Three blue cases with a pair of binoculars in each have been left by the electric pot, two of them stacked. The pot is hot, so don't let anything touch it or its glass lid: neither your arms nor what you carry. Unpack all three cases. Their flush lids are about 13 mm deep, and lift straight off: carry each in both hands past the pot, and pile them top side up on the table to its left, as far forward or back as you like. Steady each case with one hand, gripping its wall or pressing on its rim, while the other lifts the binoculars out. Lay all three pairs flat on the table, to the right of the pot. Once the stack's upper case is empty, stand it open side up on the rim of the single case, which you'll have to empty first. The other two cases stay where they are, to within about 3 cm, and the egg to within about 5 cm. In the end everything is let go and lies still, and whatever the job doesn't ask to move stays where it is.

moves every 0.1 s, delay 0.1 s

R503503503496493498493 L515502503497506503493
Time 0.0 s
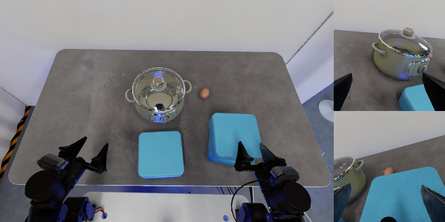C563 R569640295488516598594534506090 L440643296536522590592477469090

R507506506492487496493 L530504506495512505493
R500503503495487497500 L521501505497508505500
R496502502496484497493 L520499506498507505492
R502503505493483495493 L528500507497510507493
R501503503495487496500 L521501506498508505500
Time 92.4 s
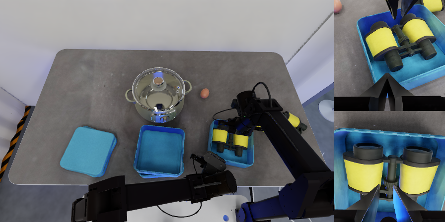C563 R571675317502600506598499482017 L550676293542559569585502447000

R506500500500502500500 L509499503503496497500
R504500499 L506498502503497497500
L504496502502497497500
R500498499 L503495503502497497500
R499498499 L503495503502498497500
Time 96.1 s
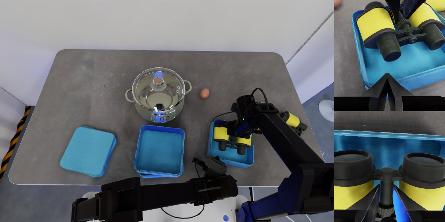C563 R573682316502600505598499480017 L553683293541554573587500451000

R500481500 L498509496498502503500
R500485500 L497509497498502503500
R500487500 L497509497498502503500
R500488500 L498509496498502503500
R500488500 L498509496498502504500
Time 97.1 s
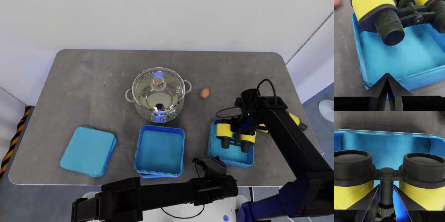C563 R573673316502600504598499480017 L553683293541554573587500451000

R500496501 L498509497498502503500
R500496501 L498509497498502503500
R499496501 L498509496498502503500
R500497500 L498509496498502503500
R500498500 L498509497498502503500
L498509497498502503500
L498509497498502503500
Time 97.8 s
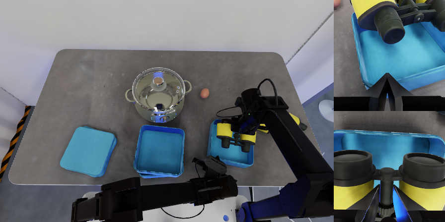C563 R573672316502600505598499480017 L553683293541554573587500451000

L498509496498502503500
L498509496498502503500
L498509497498502503500
R500493500 L499499498499501501500
R500486500 L501489499500501500500
R503488515501500500490 L500483498499501500514
R506493528 L499477499500500500507
R508499530501500500490 L501474500
R508500530 L499469494502500495529
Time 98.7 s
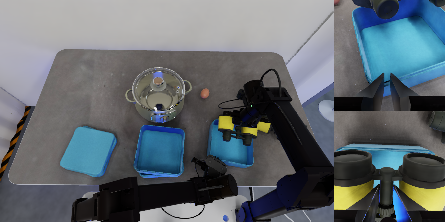C563 R575668324502600507598499480017 L551683291539559570586504449006

R507499533501499501490 L496463491503499493532
R507500532 L497461490504498492519
R507502531 L496464490504497492538
R507503534500498500490 L494466489504497493535
R506505531 L495465490505496493522
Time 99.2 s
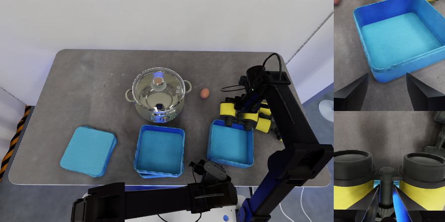C563 R578667338502600509598500480017 L548677285540561568584504446048

R505509530 L498466492505496493524
R504513531500498501490 L498469494504495493520
R504515529 L499470496504495492511
R500522524498497500490 L502472500504496492500
R496529521497496500490 L504474504504496492500
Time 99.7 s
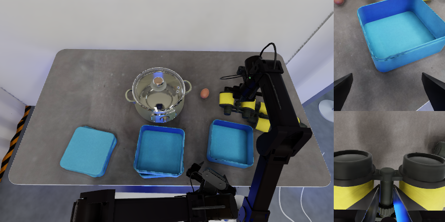C563 R581671356502599511598500482017 L544673278539561569585505447089

R494529516497496500490 L505476506504497492500
R494526505497497500490 L505477506505497492500
R495522498 L505477506505497492500
R496520497499498500490 L505476506504496491500
R497516500 L504481505503497493500
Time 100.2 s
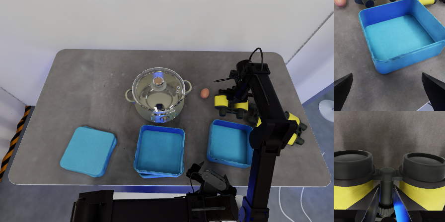C563 R579684359501600505599500486017 L544670279540559570586504448089

R497512501 L503489502502499496500
R498510500500499500490 L501496501
R498506500
R499507500
R500509500
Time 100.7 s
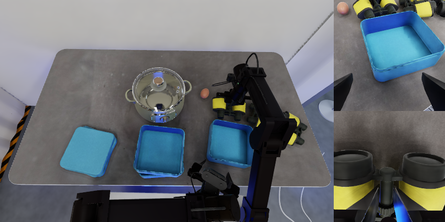C563 R578688358501600505599500487017 L546666279542556572587500450089

R500508501
R500507501
R500508500
R500506500
R500503500
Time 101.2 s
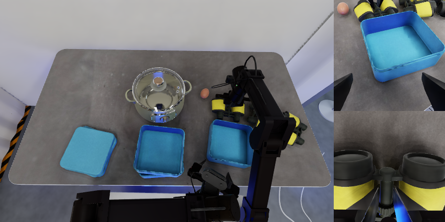C563 R577691358501600505599499487017 L545666279542556572587500450089

R500503500
R500503500
R500503500
R500503500
R500502500
R500502500
